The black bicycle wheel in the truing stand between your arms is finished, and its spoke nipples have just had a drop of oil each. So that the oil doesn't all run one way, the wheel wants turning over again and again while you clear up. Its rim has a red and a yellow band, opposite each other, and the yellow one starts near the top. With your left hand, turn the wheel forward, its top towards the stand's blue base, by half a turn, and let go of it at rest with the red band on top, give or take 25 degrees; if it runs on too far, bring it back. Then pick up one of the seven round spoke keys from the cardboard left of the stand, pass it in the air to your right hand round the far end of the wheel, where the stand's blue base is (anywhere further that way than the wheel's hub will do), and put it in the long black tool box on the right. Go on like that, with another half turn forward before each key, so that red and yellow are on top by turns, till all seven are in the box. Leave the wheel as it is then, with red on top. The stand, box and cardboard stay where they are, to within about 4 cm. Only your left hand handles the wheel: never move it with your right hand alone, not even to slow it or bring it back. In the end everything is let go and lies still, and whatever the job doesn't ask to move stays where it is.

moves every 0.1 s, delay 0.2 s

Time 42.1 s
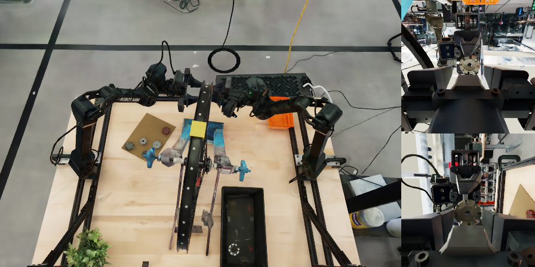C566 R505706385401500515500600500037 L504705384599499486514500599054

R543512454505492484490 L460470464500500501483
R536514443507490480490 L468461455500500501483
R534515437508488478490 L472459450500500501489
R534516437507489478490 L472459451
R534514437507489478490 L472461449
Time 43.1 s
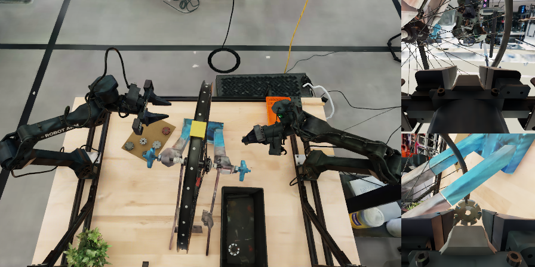C566 R542717334419557489552580530037 L474670341599500486514499599038

R529513435508486479490 L483489435498500500500
R522513434510482480490 L484494436498499500500
R504512433513474482490 L488501434498499501500
R489510433515468484490 L491504435498499501500
R472508438517462488490 L497511434
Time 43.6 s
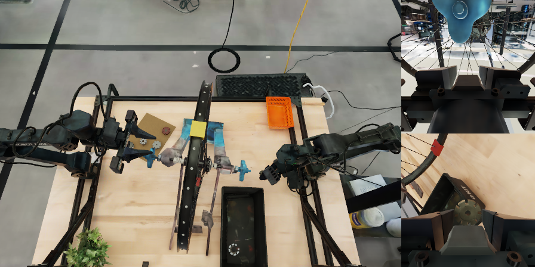C566 R557724298452586483563548561037 L466663304599499486514501599038

R461506445516460492490 L502516434
R457511449515462492490 L508523436501499501500
R458516449515463490490 L513528438503499501500
R469533455513476487490 L519534442504499501500
R478547461512488486490 L522537444504500500500
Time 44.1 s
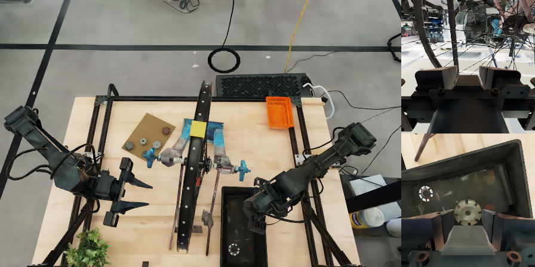C566 R541730272478597486519518596037 L467671274599500486514499599038

R488546473508497488490 L524538450504500500500
R492535482505499492490 L524537454504500500500
R497526493503500496490 L518527468503499500500
R499520497 L512518480
R500509500500500500514 L505509492
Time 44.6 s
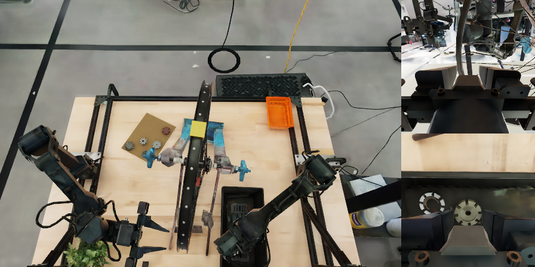C566 R533751257500600500504500600037 L479690247599501486514491599038

R500502501500500500514 L502503498
R500499499500500500513
hold
hold
hold
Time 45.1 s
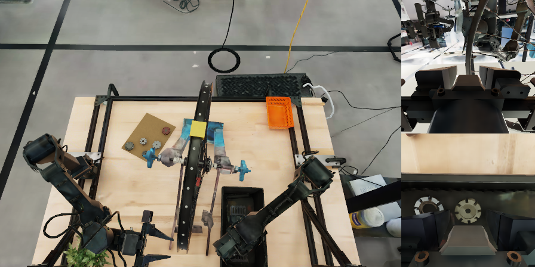C566 R533753257500600500504500600049 L480692245599501486514491599038

hold
R500491501 L510499499
R500483501 L520498497
R504468510496500505500 L525497496
R507458519494500509500 L525498495
R512456526492504512500 L515500497500501500471
R517459531491508512500 L505501499500501500471
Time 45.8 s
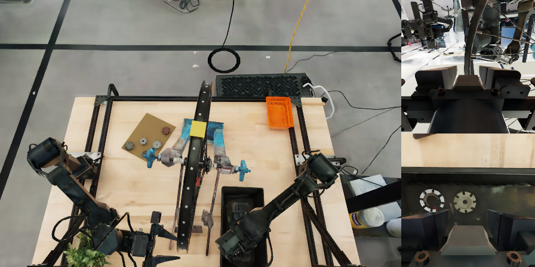C566 R534744259496600497504503600050 L488692244599501487513491599038

R525472536489518510516 L501501499500500500482
R531482539488526509516
R536491541488531507510 L500491501496500501500
R536494542487533506500 L499483501492500501500
R532496546487533507500 L499461503482500503500
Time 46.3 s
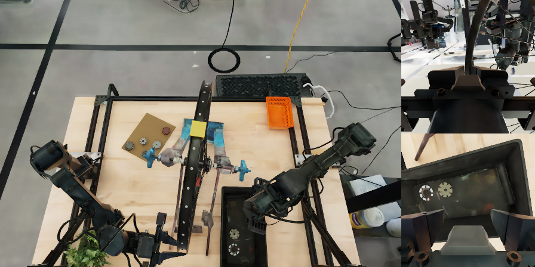C566 R547727278472595484534526591065 L490691243599502486514492599011

R527494549486532509500 L499446506475501504500
R517492552487528512500 L500432515469501504500
R508491555488525515500 L501430521468500505500
R496490555490519517500 L503433530467500505500
R488489554492515518500 L504435536467500505500
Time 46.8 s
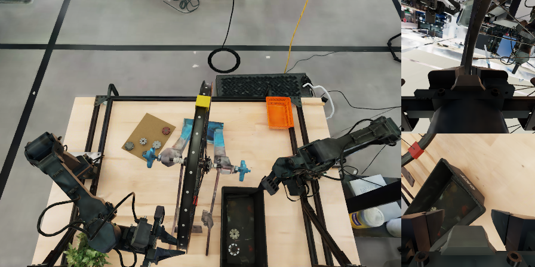C566 R557724301450585484565550557065 L491668245599501484514530594011

R481489553494511518500 L505442544468500505500
R478488551495509518500 L506446550468500505500
R476487550495508519500 L507455555468501505500
R477489550494509518500 L508460560468501506500
R477489551494509518500 L508468563468501506500
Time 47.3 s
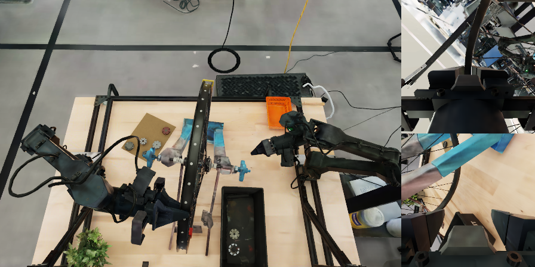C566 R549717328422561490555576534065 L494638265599500485509578561011

R477489551494509518500 L508475565468501506500
R477488550494509519500 L509485566469501505500
R477487551494509519500 L511491568469501506500
R477487551494509519500 L511502567469501507500
R477488551494509519500 L511508567468501506500
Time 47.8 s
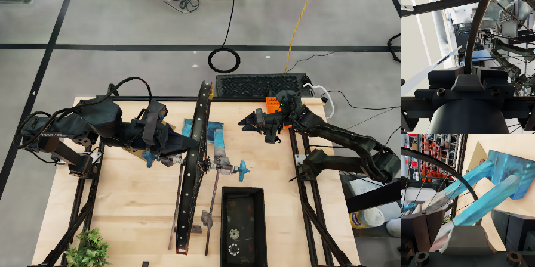C566 R536712354406534498533593516065 L499624299599499486502600508011

R475487549494509519500 L512519566468501506500
R473487549494508518500 L511525564468502506500
R467490538496506513500 L511534560468501506500
R462494528497505508500 L511541557468502507500
R467496514499502504500 L510548552468502506500
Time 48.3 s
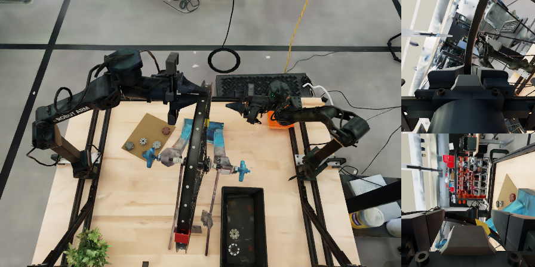C566 R523706378401503511504600503065 L504631334599500487494587452011

R476499507 L508551547468502506500
R488501502 L507559539467501506506
R496501500 L507562534467501506500
L506563526469501505500
L506560517471502505500
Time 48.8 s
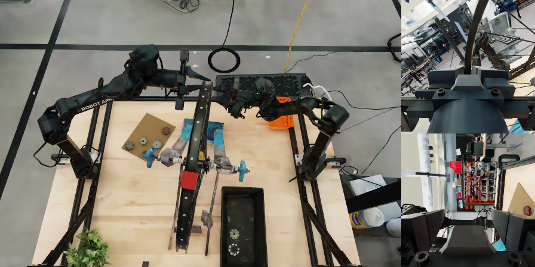C566 R511706384401499514499600501065 L507661361599501488489540409012

L504544511479501504500
L503528505487502502500
L502512501494501500500
L501504500
hold
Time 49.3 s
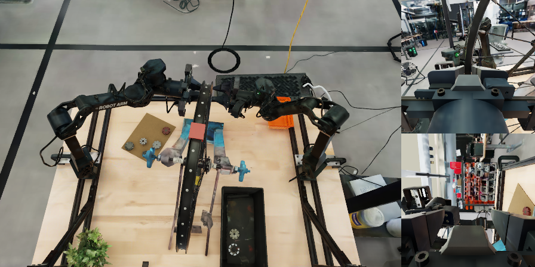C566 R511706384401499514499600501065 L508679366599501486486508401011

hold
hold
hold
L501502499
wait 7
L501501499501500501527
L500500499500500501527
L491502502500500501518
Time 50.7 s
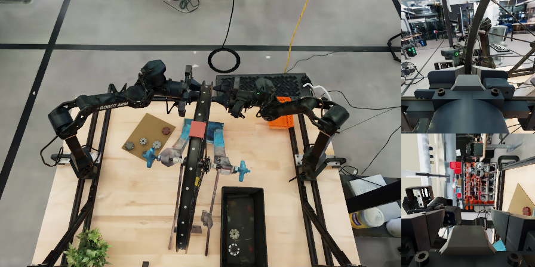C566 R511706384401499514499600501065 L508680366599501486486508401015

L483500503
L467511504506503507500
L454521504511507514500
L452536504518512524516
L457547502521515531516
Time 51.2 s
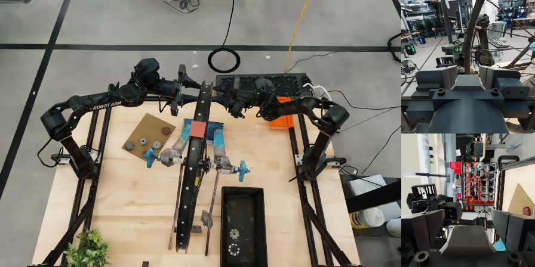C566 R511706384401499514499600501065 L499682367598508484483512402037

L459548500524517533510
L460551501523517533500
L464553502523516533500
L467555502523516532500
L471559503524516532500
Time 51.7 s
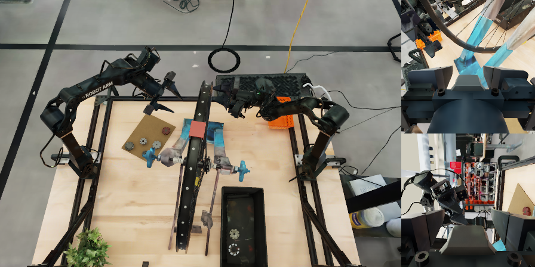C566 R511706384401499514499600501065 L477705367572564471445525420053

L474560504524516532500
L479559504523515532500
L481558504521514530500
L486542503515510522500
L492527502510507514500
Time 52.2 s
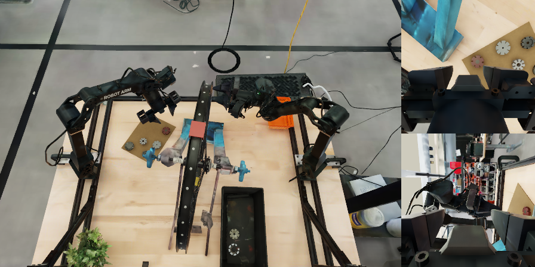C566 R511706384401499514499600501065 L463734368518598490414511450053

L496510501505503506500
L498503500
hold
hold
hold
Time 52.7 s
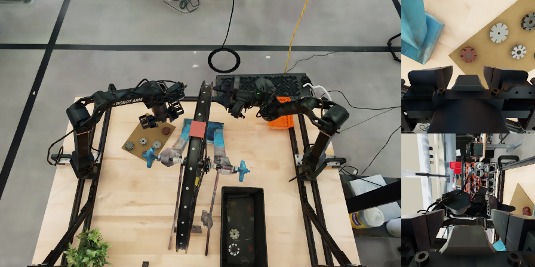C566 R511706384401499514499600501065 L460744368500600501409500458053

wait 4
L502507498
L502516497
L502529496
L502536497
L501530499
L500520500
L500509500500500500460
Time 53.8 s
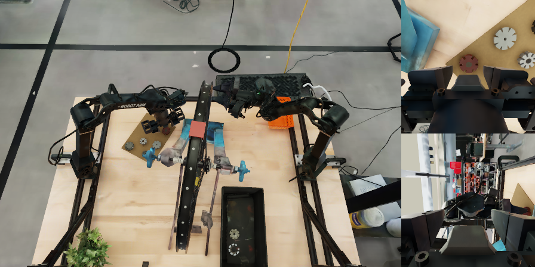C566 R511706384401499514499600501065 L461755367500600501409501459053

L499505499499500501460
L500502500499500500460
L500502500500500500463
L499492500500500500463
L498483499500500500463
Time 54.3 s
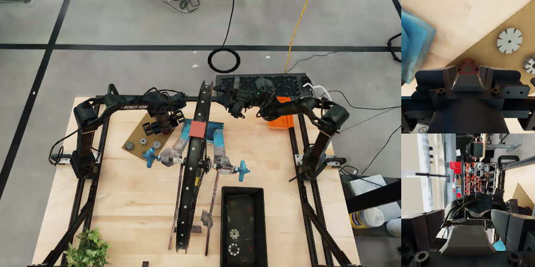C566 R511706384401499514499600501065 L461758367500600501409500459037

L504467503507508495490
L510455506514515489490
L515456510522523484490
L518462511526526482490
L519466512527528481490
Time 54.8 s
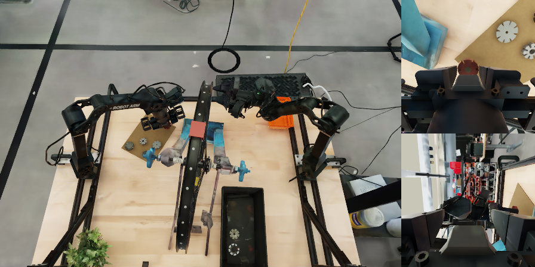C566 R511706384401499514499600501065 L464743369515598516404518477037

L519465512527529480490
L519465512528528480490
L521465511528528480490
L523468509528528481490
L525469509528529481490
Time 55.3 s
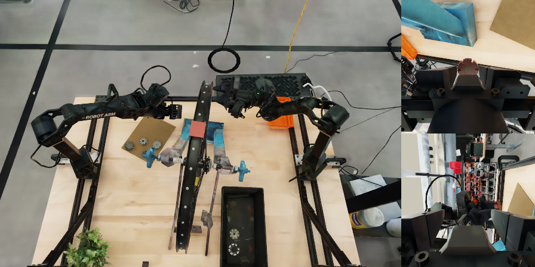C566 R511706384401499514499600501065 L474728375555574537417544534037

L528472508527529481490
L531473508527529480490
L533477507528529480490
L535478507528528481490
L536481506527527482490
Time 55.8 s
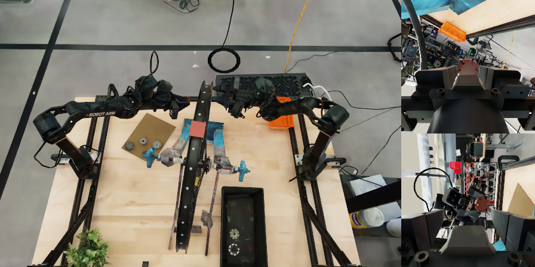C566 R511706384401499514499600501065 L489714380591533524464537586037

L536483506525526482490
L526489505518519487490
L517492503512513491490
L507497502505506496490
L502500500
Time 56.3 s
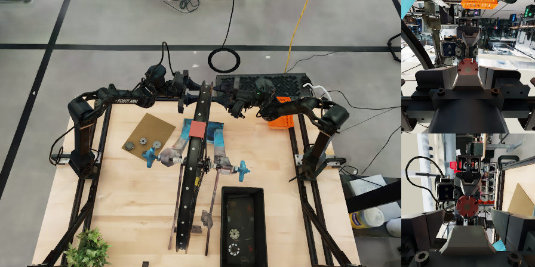C566 R511706384401499514499600501065 L506706385599501489511502599037

hold
hold
R492500501
R484499502
R480499502
R481498504
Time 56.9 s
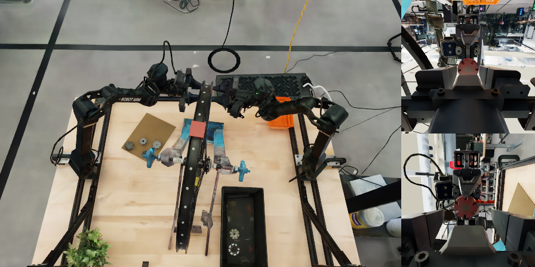C566 R509706384401499514499600501065 L506705384599500486514500599037

R488499502500500500460
R495499501500500500460
R499499500500500500460
R500500501500500500464 L500498500
R500501500500500500464
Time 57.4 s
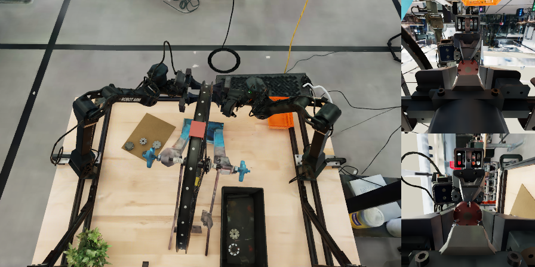C566 R503705385401499514499600501037 L506706384599500486514501599037

R500500499500500500464
L500499499500500500519
L499499500500500500519
R509501500 L491498500500500500516
R517500499 L482499500
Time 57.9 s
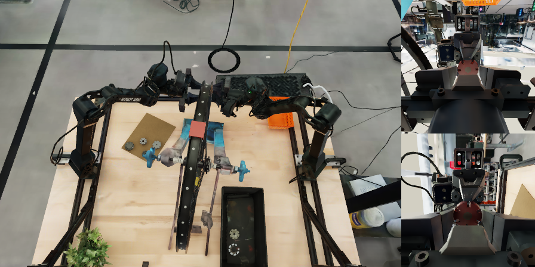C566 R503706385401499514499600501037 L506705384599500486514500599045

R533503488501498495490 L467491490
R544506474503496491490 L457482479
R542511455506492485490 L460470465500500501483
R536515444507490481490 L468462454500500501483
R532514438507489479490 L473459449500500500489
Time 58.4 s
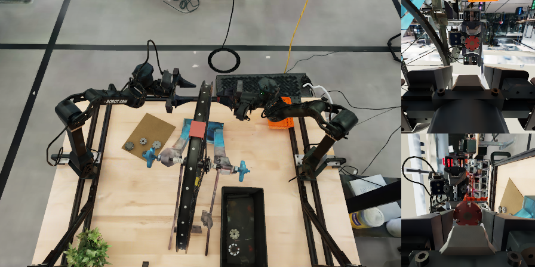C566 R517707378401508511508600503037 L492699379599499487513500599051

R533517439506489478490 L473459450
R533513439507489478490 L472461449
R534514439507489478490 L473463448
R534514439507489479490 L475468444
R534514440507490479490 L476472441499500500500
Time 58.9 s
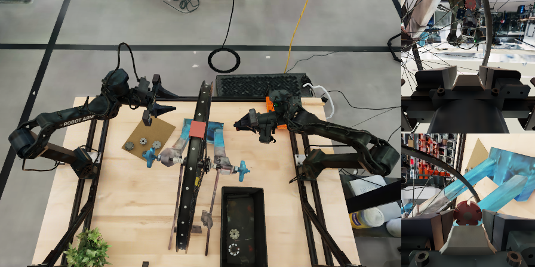C566 R536715345412547493544587523037 L478675351599499486514499599038

R534513439507489479490 L478479438498500500500
R534512440507489480490 L479483437
R530512437508487480490 L482490435498500500500
R526512435508485480490 L485495434497500500500
R510511435512478483490 L489500434
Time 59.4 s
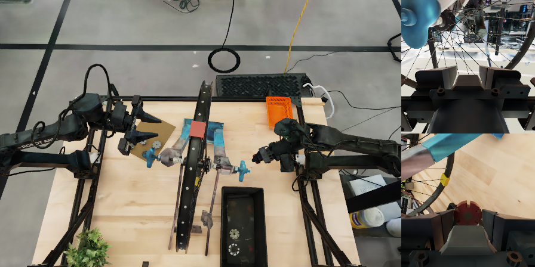C566 R552721317434574485563565543037 L469665322599499486514500599038

R495510434514471486490 L492505435498499502500
R476508438516464491490 L497511434
R464508443516461494490 L502516434
R456508448515460496490 L508523435502500501500
R454511451515461495490 L513528436503500501500
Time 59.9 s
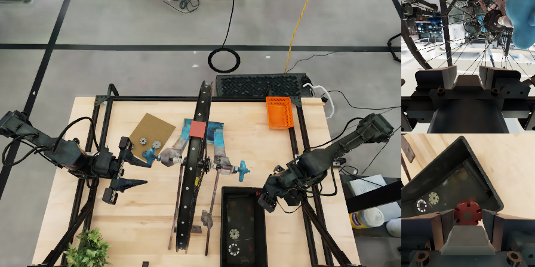C566 R551727285463591482546534582037 L465666287599500486514501599038

R465533470515473487490 L518534440504500500500
R475552489516484480490 L521536444504499500500
R486550501513495482490 L524538450504499500500
R493539503509498488490 L524537454504500500500
R497526501504499495490 L518529468504500500500
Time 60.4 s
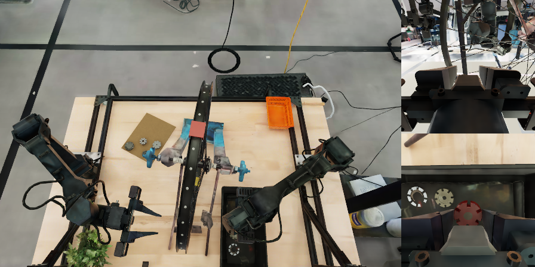C566 R535743270492599494505506600037 L473682257599501486514494599038

R498520500 L511519479
R499509500500501500514 L506509491
R499501500499500500514 L502503496
R499498499499500500513
hold
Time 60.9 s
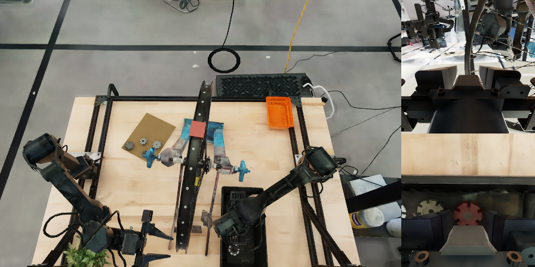C566 R533753270499600500504500600042 L480692245599501486514490599038

hold
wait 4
R500491500 L509498499
R501483500 L519497497
R504464497495500509500 L523498496499501500500
R507450493490500517500 L522498495
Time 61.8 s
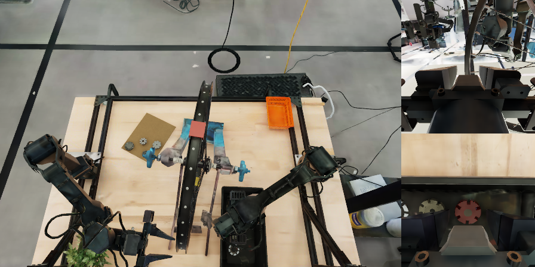C566 R533750270499600499504501600050 L484692245599501487513490599038

R516449502486508519500 L514499497499501500471
R525455513484517517500 L506499499500500500471
R533474530486528511516 L501500499500500500482
R537487539487533506516
R536496546487535503510 L499491500496500501500
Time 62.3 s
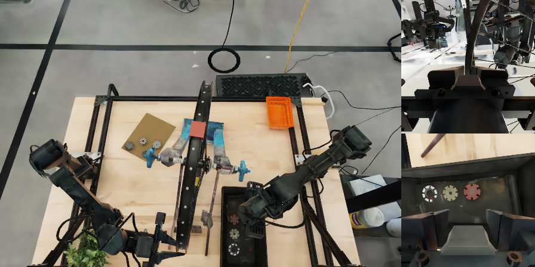C566 R541729272473595482517523596053 L489692243599501485515491598011

R535495547486535504500 L499482501492500502500
R526494552486532507500 L500462503483500503500
R517492556487530510500 L499445506475500504500
R503490558489524514500 L500433514469501505500
R494489557491520517500 L502431522467501506500
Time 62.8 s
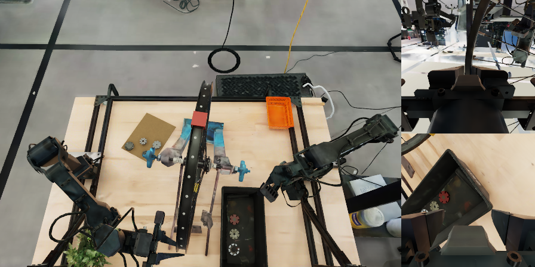C566 R557724300450585484564549559065 L490679243599502485515512598011

R484488556493514519500 L502433530467501506500
R479488554494511519500 L504437536468500506500
R476487553495509519500 L505442544467500505500
R476488553494509519500 L506446550468500505500
R476488553494509520500 L508454555468500505500
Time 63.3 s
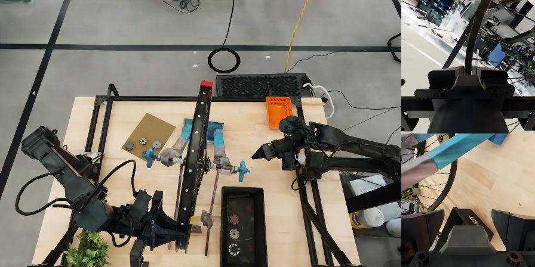C566 R549717327422562490556576534065 L492645257599501484511566574011

R477488554494509520500 L508459559468500506500
R477488553494510519500 L509469563468501506500
R476487553494510519500 L509475565468501506500
R476487553494509520500 L510485567469501506500
R477487553494509520500 L511492567469501506500
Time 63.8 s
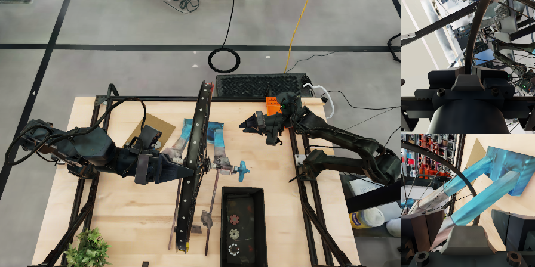C566 R537713352407536498535592517065 L496627285599500485505595530011

R475487552493509519500 L512502567469501506500
R473486552494509519500 L511508567468501506500
R467489542496508514500 L511518565468502506500
R462493530497505510500 L512526564468502507500
R466496517498502505500 L511535561468501507500
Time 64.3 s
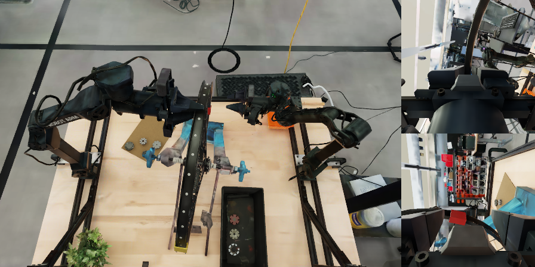C566 R523706377401504511505600503065 L502625320599500486496596474011

R475499509 L511541557468501507500
R487499502 L510548552468501506500
R496501500 L509554547467502507500
L508559540467502506500
L507563534467502506500
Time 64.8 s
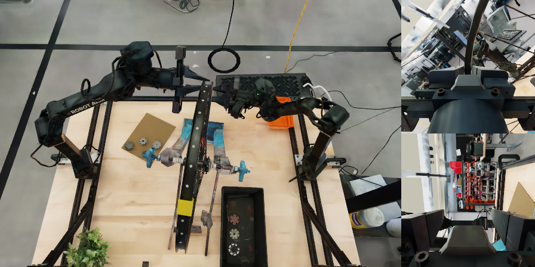C566 R510706383401499514499600500065 L506645351599501487490565425012

L506563525469502506500
L506561517471502506500
L504544510479501504500
L503529504487501502500
L502513500495501501500
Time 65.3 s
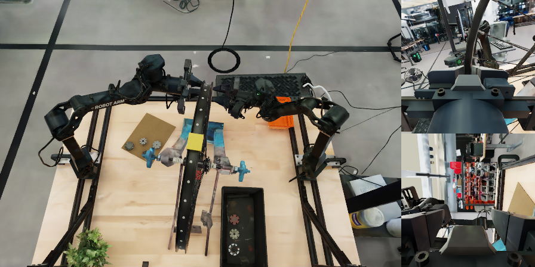C566 R511706384401499514499600500065 L508675365599502486486516402011

L501505499
L501502499
hold
hold
hold
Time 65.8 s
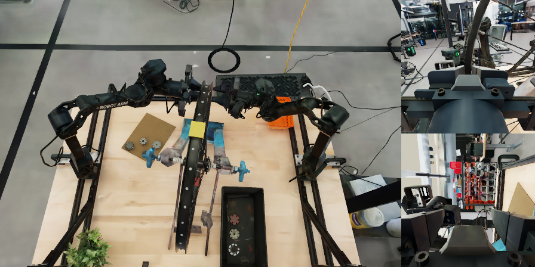C566 R511706384401499514499600500065 L508679366599501486485509401011

L501502499
L501502499
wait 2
L501500499500500500527
L500501498500500500527
L492501501500500500518
L484501504
L467508503504503504500
L453516501509507509500
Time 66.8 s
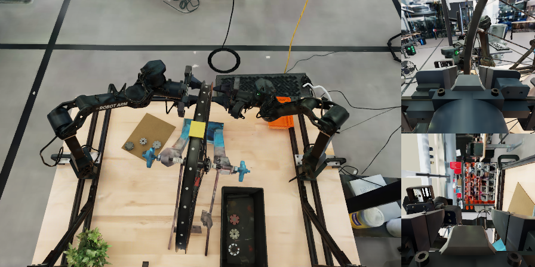C566 R511706384401499514499600500065 L506680366599502486486508401037

L446529497518513517513
L446540493524518523513
L446543491526520525508
L446545491526520525500
L449546493526520525500
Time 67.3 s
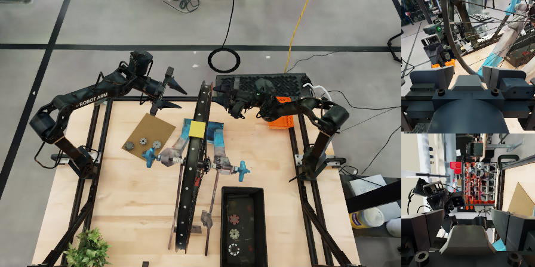C566 R511706384401499514499600500065 L482692364590532469461526412049

L450548493526520526500
L453550494526520526500
L455551494526520526500
L458554494526519526500
L459555493526519525500
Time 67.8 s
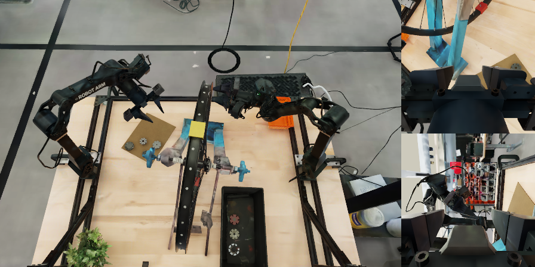C566 R511706384401499514499600500065 L454718359546583469416528453050

L463553494525518523500
L467549495523517522500
L478535497517512515500
L485522498511508510500
L493509500505504504500
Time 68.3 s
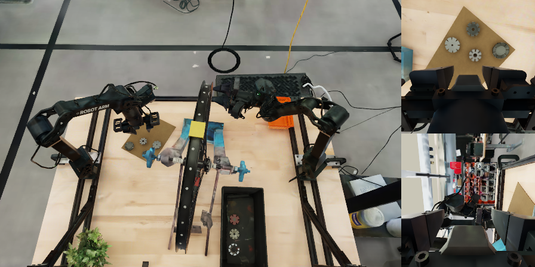C566 R511706384401499514499600500065 L438740355506600495401505487050

L498503500
hold
hold
hold
hold
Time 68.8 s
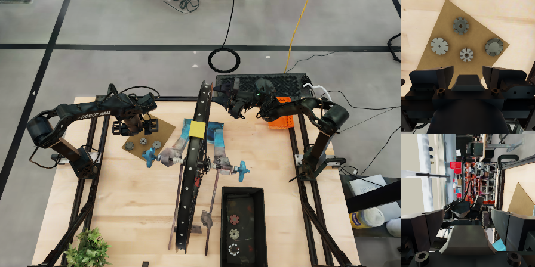C566 R511706384401499514499600500065 L435744355500600501400500493050

L501508498
L502516497
L503527496
L502534497
L501530498
L501520500
L501509501500499500460
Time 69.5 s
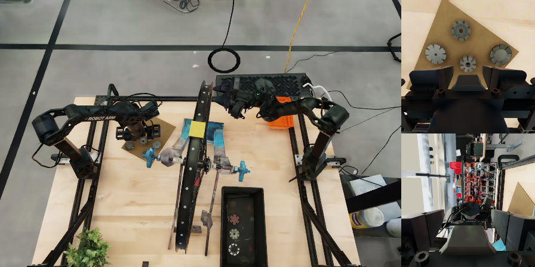C566 R511706384401499514499600500065 L436755354500600501400500493050

L500504499499499500460
L501501500500500500462
L500501500500500500470
L499493499500500500470
L499485499500500500470
